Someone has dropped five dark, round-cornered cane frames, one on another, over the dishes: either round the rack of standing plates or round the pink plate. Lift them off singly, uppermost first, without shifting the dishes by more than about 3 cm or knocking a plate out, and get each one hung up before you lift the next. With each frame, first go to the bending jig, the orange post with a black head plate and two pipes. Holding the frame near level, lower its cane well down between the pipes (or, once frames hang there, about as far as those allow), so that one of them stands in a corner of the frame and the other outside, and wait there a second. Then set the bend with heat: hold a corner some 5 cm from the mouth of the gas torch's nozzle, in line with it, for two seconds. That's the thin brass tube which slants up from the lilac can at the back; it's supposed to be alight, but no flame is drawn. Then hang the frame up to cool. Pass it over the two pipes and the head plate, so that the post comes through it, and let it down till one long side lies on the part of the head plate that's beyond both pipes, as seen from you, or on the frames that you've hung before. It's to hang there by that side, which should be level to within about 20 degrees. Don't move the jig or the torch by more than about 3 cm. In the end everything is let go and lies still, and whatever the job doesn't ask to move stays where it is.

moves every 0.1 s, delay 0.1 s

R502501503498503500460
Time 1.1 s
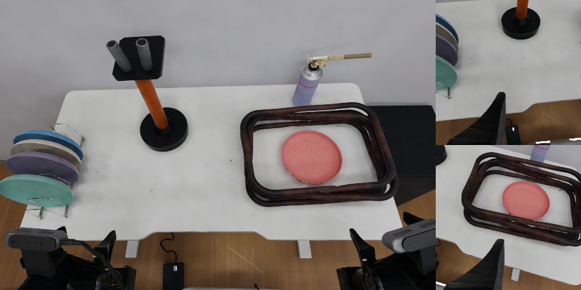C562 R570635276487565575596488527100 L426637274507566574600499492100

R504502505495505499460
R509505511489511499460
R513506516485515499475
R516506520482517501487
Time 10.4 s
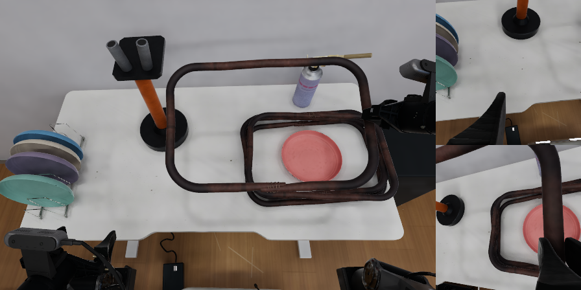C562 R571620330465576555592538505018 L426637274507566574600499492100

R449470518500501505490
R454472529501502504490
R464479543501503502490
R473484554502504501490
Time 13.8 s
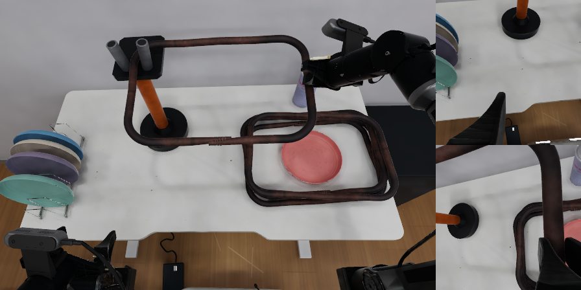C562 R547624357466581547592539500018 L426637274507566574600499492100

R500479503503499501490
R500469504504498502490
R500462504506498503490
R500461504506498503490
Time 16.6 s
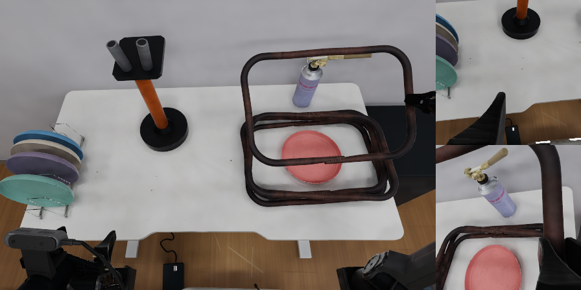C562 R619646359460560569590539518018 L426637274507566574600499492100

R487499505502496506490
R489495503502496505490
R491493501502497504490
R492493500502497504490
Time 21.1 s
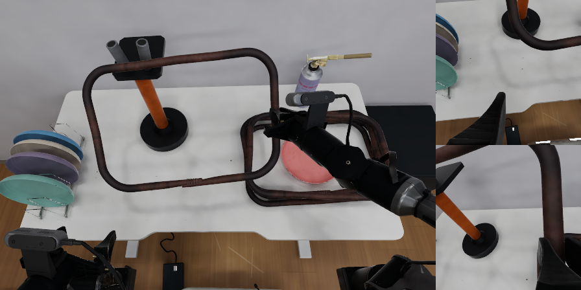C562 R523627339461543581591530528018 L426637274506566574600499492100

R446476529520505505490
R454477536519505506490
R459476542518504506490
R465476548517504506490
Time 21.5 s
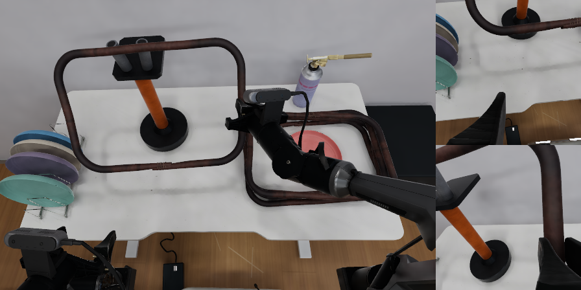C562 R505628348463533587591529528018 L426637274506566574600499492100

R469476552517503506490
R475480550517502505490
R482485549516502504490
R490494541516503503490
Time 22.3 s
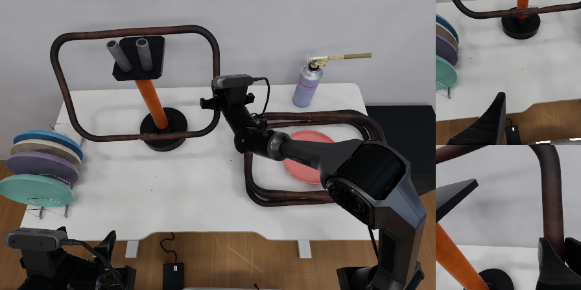C562 R491641373464521591592526530018 L426637274506566574600499492100

R506504521515502503490
R506500521515502503490
R506497520515502503490
R505497518515502501490
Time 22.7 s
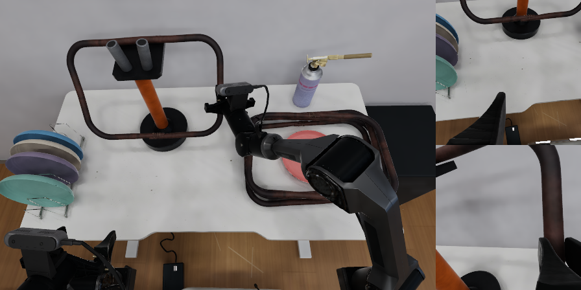C562 R493652379466517593592525529018 L426637274506566574600499492100

R504498514514501500490
R502498511513500500490
R501500509512499500490
R500499506510499500490
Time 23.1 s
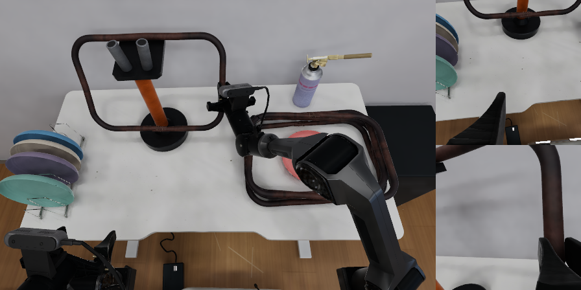C562 R494655384468509594593523530018 L426637274506566574600499492100

R500498504509499499490
R500497502507499499490
R501496501506499498490
R501495500505499498490
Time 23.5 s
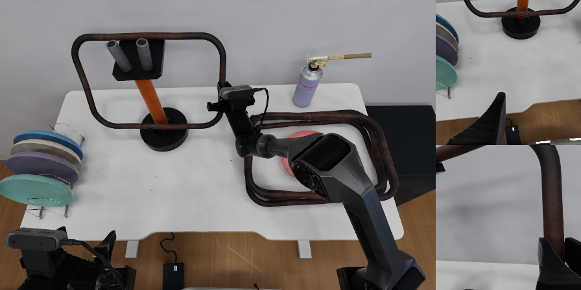C562 R494656385468504594592523531018 L426637274506566574600499492100

R501495500505499498490
R501495499505499498490
R500495499505499498490
R500495499504499499490
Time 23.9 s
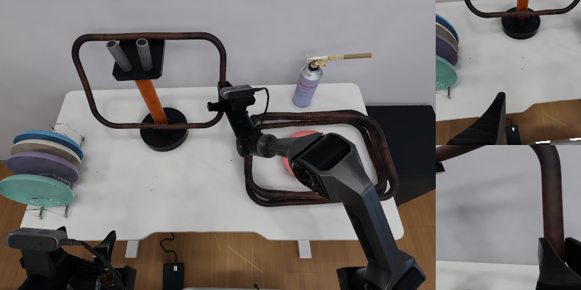C562 R495656386467504594592523531018 L426637274506566574600499492100

R500496499504499499490
R500496499503500499490
R500496499
R500496499
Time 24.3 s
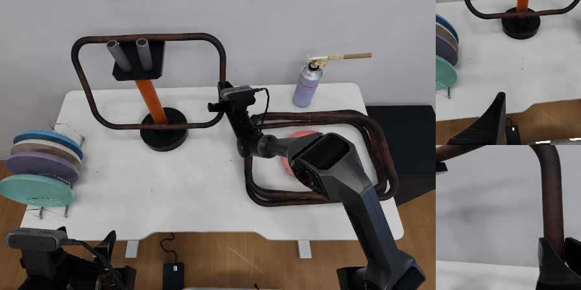C562 R495656385466502594592521532018 L426637274506566574600499492100

R500497499
R500497500
R499497500
R499497500
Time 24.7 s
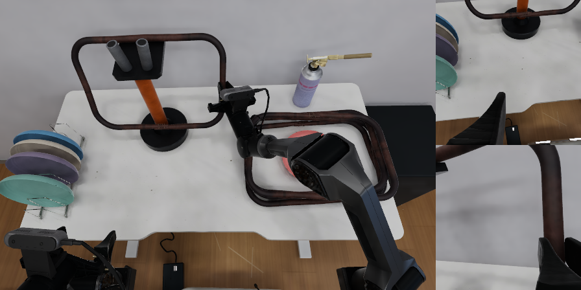C562 R495656385467502594592521532018 L426637274506566574600499492100

R500497500
R499497500
R499498500
R500498500
R500498500
hold
R500498500
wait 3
R500498500500500500525
R500499500500500500525
R500499500500500500520
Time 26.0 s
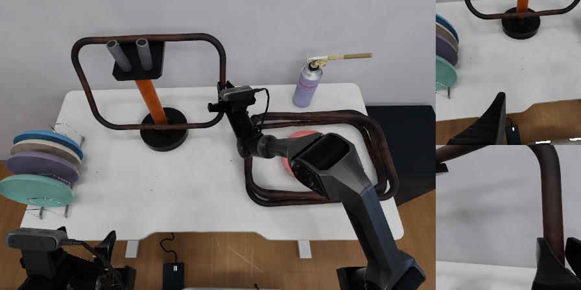C562 R495655385467501594592521532030 L426637274506566574600499492100

R498504500
R498507500
R498506500
R498506500
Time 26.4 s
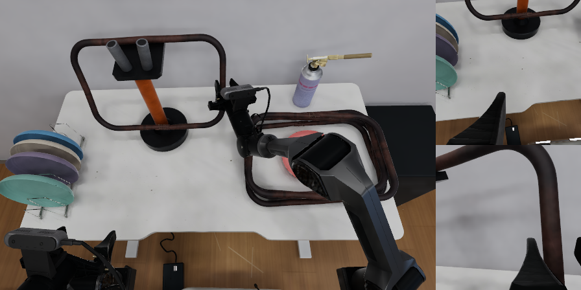C562 R495653386468499595593521531041 L426637274506566574600499492100

R498506499
R498505499
R500504494498499498500
R502504490497499498500
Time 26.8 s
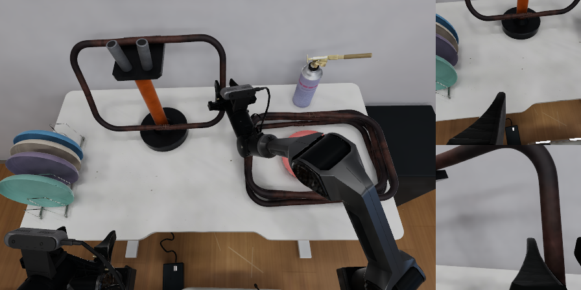C562 R495654386468500595592521532041 L426637274506566574600499492100

R509501477495498496500
R513496467494497494500
R524493461491498491500
R532493460488499488500
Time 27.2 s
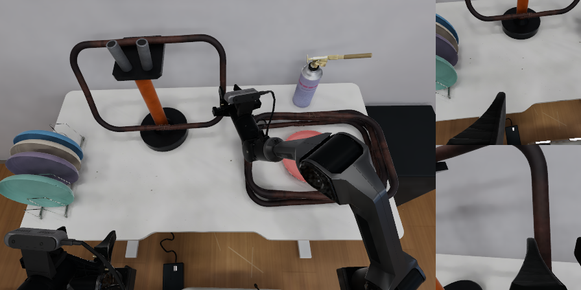C562 R499654379467508594593519531041 L426637274506566574600499492100

R547500466485501484500
R558507471482503482500
R571513476479505481500
R577516476478505481500
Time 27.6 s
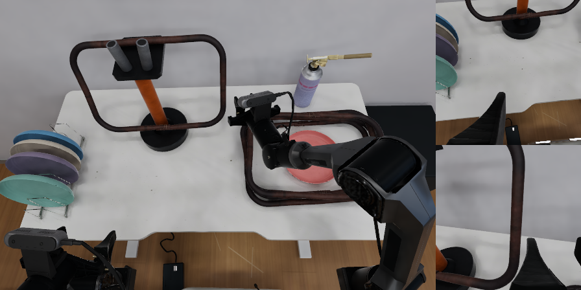C562 R512653368469528591595508530041 L426637274506566574600499492100

R579517474477505483500
R580518472477505484500
R579518471477505487500
R579518470477505490500
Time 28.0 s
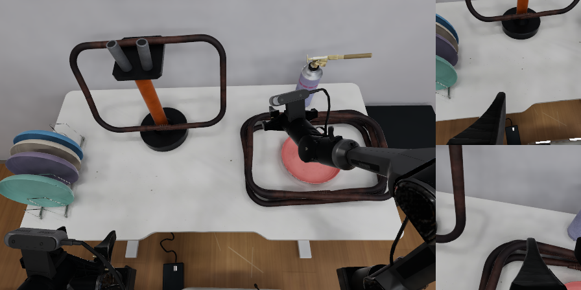C562 R538656361482553583597497524041 L426637274506566574600499492100

R578518469477506493500
R577518468477506495500
R576518468477506499500
R575517467478507502500
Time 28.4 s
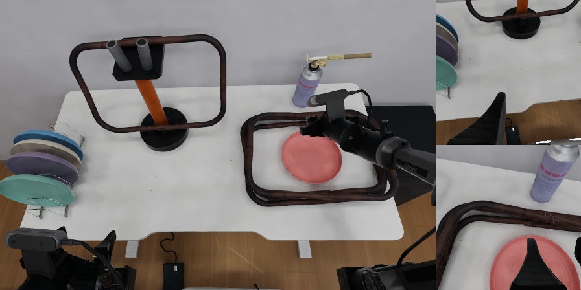C562 R564660353492573568598494518041 L426637274506566574600499492100

R573516469480507506500
R571512472482507509500
R570510474485507512500
R570512473486507515500
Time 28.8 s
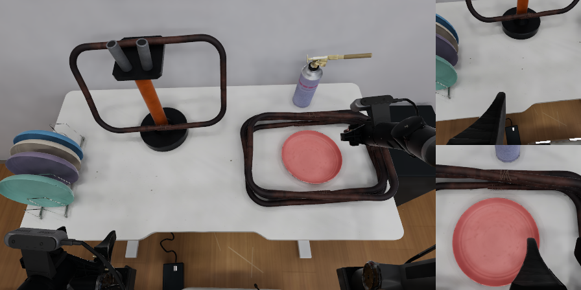C562 R590665344494586551600502509041 L426637274506566574600499492100

R569514473490506518500
R568514474493505520500
R564512475497503520500
R560511476501501520500
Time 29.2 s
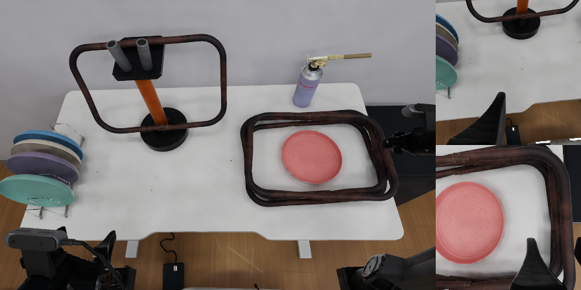C562 R615669335483589542598520499041 L426637274506566574600499492100

R545508481503500516500
R531505486504499513500
R513502493503499508500
R503500498502499506500
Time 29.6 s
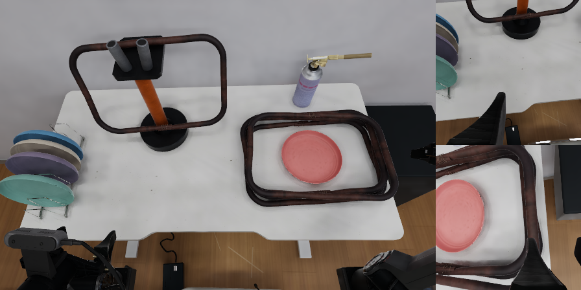C562 R632672329470585544594534497041 L426637274506566574600499492100

R497500500501499504500
R496500501501500503500
R497500501
R497500500
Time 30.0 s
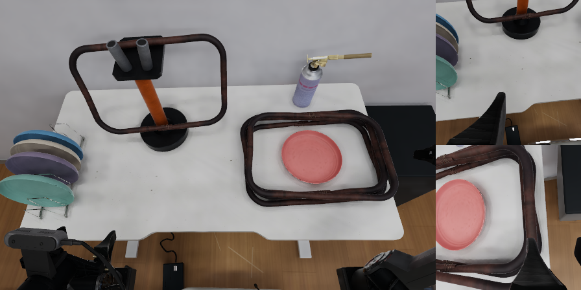C562 R632672329468584544593536499041 L426637274506566574600499492100

R497501500
R498501499
R498501499
hold
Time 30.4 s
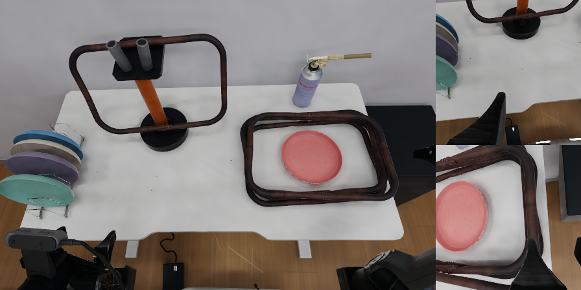C562 R632672329467583545593538499041 L426637274506566574600499492100

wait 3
R497507503
R495512506
R490525514
R487535521
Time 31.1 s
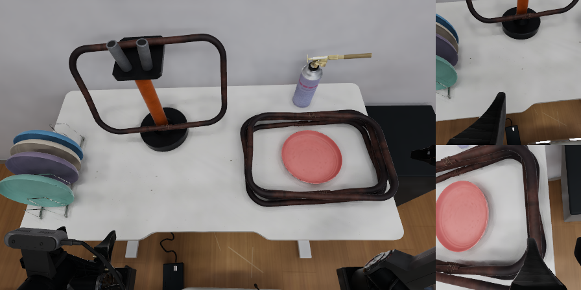C562 R631674330466583545592539498041 L426637274506566574600499492100

R485540524
R486540524500499499500
R489533520
R492527517
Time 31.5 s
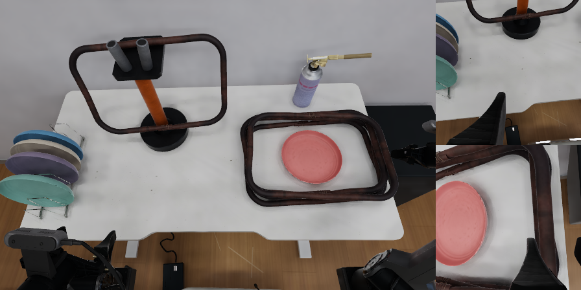C562 R625686336464582544591541499041 L426637274506566574600499492100

R496520515500501497500
R497516514500501497500
R499511511500500497500
R501508509501500497500
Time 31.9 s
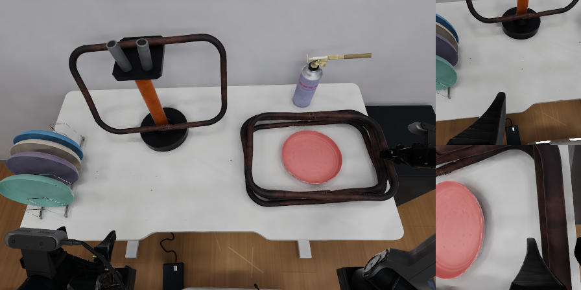C562 R622694339464582543591541498041 L426637274506566574600499492100

R503503507501500497460
R504501506501500497460
R504500505501500497472
R503499505501499497482
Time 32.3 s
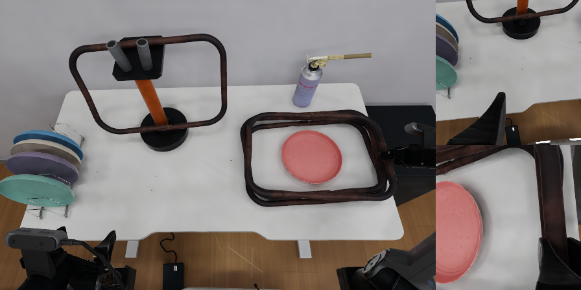C562 R621695340464583543591541498018 L426637274506566574600499492100

R503499505501499497482
R503499505501500497482
R504499504
R504499504
R504499503
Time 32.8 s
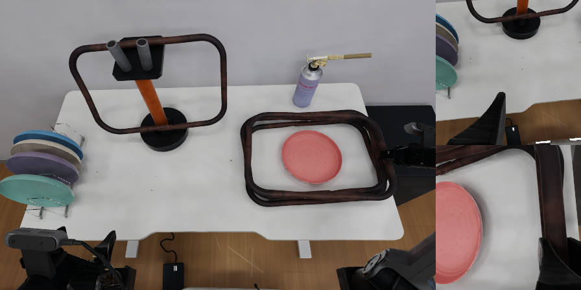C562 R621695341464583544592540499018 L426637274506566574600499492100

R503499502
R503496501
R502492500
R500478500
R500466500501501501490
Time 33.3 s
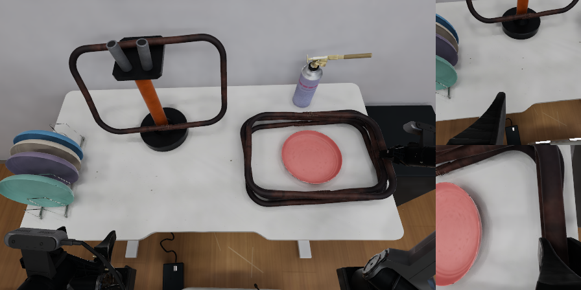C562 R621695341465583544592539499018 L426637274506566574600499492100

R494450495502500501490
R486439490503500504490
R475431482503499506490
R466431476503499508490
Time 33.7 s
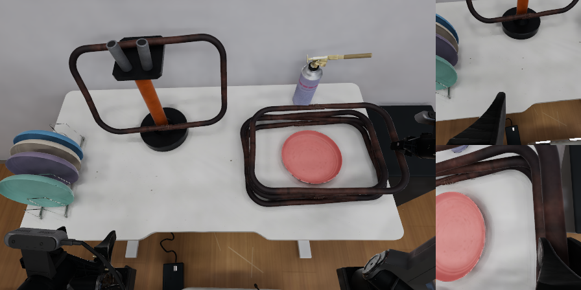C562 R624680342472583548595532501018 L426637274506566574600499492100

R462434472502498509490
R463438472503498508490
R468452476502499508490
R473465479501500508490
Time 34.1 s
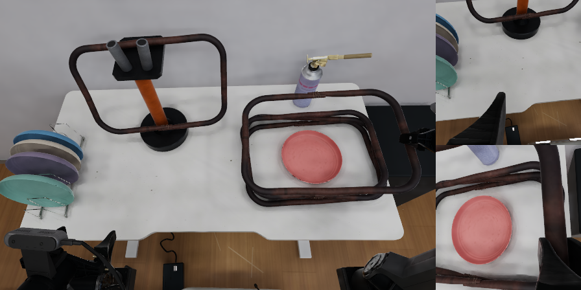C562 R616658336470580552595532505018 L426637274506566574600499492100

R480481485499501508490
R485491489498501508490
R488496492497501508490
R489498492497501508490
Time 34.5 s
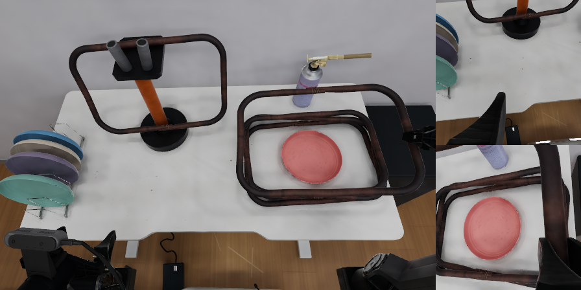C562 R613652333470579553595532506018 L426637274506566574600499492100

R489498493497501508490
R489497493498501507490
R491498494498500506490
R494498496499500504490
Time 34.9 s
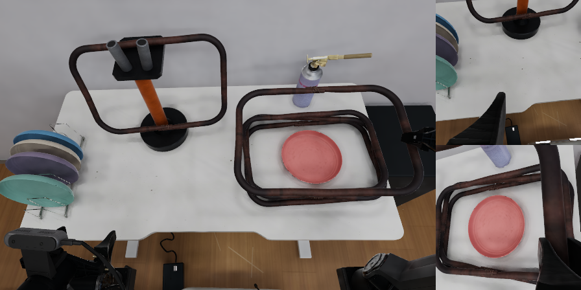C562 R612652332467579552593536505018 L426637274506566574600499492100

R497499498
hold
hold
hold
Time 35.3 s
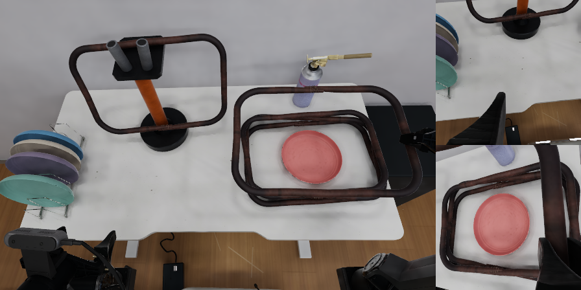C562 R611652331465578552592539505018 L426637274506566574600499492100

hold
R494494499
R488487498500501498490
R474474495501502497490
R461464493501503496490
R451458493503502496490
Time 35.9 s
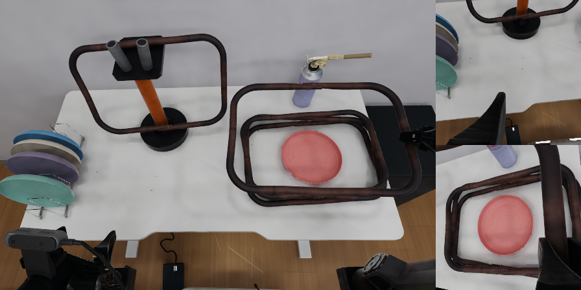C562 R606646330467578553593537503018 L426637274506566574600499492100

R447456493503502496490
R444457494504502498490
R442458495505501499490
R441460497505500502490
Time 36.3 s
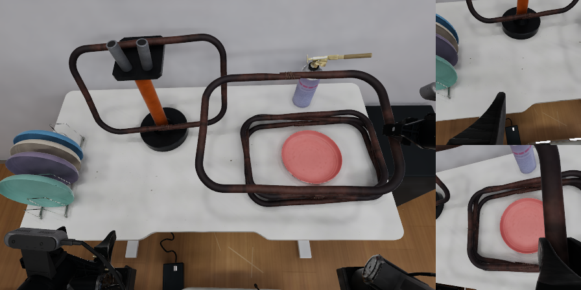C562 R587631327470577556594534505018 L426637274506566574600499492100

R441461500505498504490
R441463506503498506490
R441462512503498507490
R446464524503499506490
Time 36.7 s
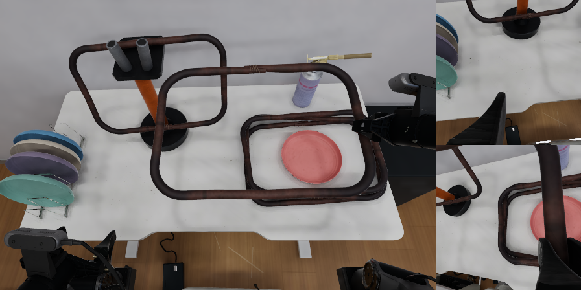C562 R565621324462576553591539510018 L426637274506566574600499492100

R451465534504501505490
R462470549505502503490
R470474559505504502490
R481478565507504501490
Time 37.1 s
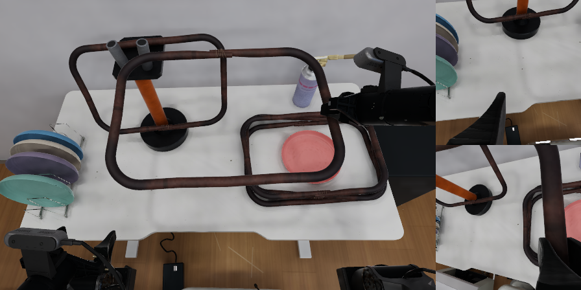C562 R548613331456575549589544512018 L426637274506566574600499492100

R489480567507504501490
R495484562508503500490
R498487555507502500490
R499495540506502499490
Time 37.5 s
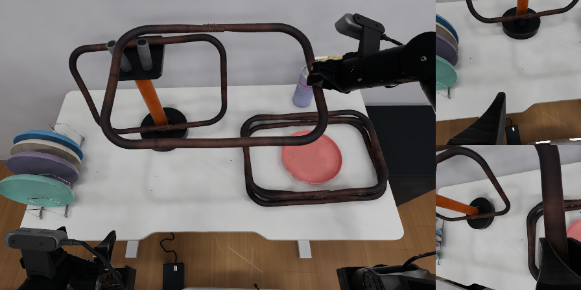C562 R545611348457575550589544510018 L426637274506566574600499492100

R500501528504502498490
R501508517503502497490
R500511513502502497490
R500514510502502498490
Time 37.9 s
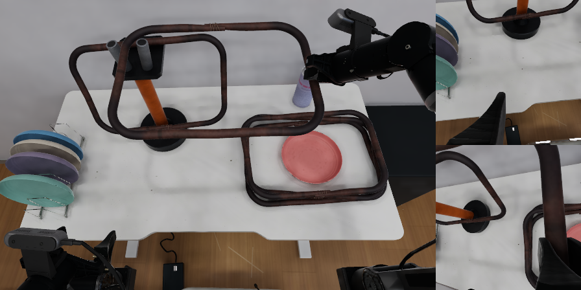C562 R545615354459578548590542508018 L426637274506566574600499492100

R498517508502502498490
R498517509503502499490
R498515509504501499490
R499510510505501498490
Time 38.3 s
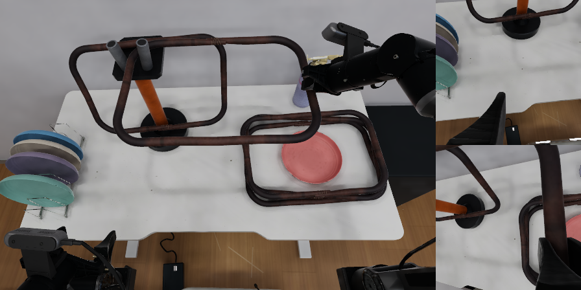C562 R545623352461581544591541505018 L426637274506566574600499492100

R499505511505500498490
R499500512506500499490
R499497512506500499490
R499496512507500499490
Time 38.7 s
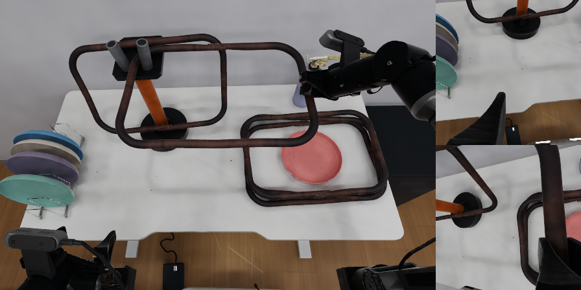C562 R545626351461582543591541504018 L426637274506566574600499492100

R499495512506500499490
R499495512507499499490
R499494512507499499490
R499494511506500499490
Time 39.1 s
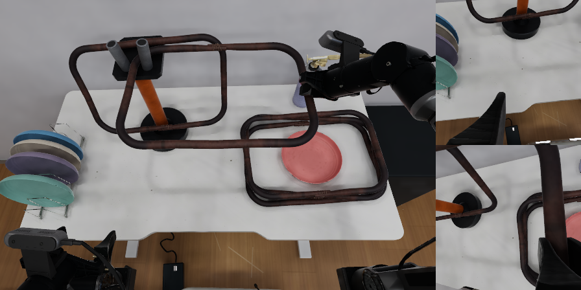C562 R545626352462581544591541505018 L426637274506566574600499492100

R499495508504501500490
R499496505
R500497503
R500497502
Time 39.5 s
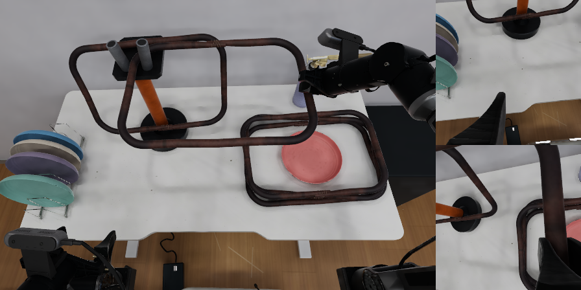C562 R545626354462580547592540506018 L426637274506566574600499492100

R500498501
R500498501
hold
hold
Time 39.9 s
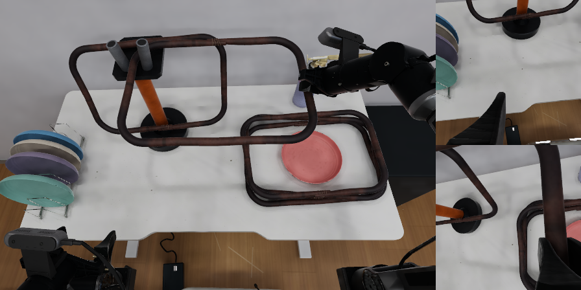C562 R545625354462580547591540506018 L426637274506566574600499492100

hold
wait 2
R500496500
R500491502501500500490
R500482503503500500490
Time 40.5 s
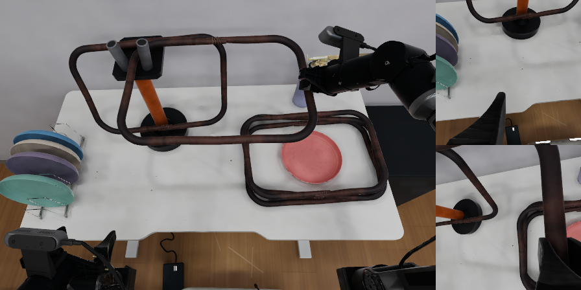C562 R545624355462579548591540506018 L426637274506566574600499492100

R500475504503499501490
R500470503504499502490
R500467503505499503490
R500472497504499503490
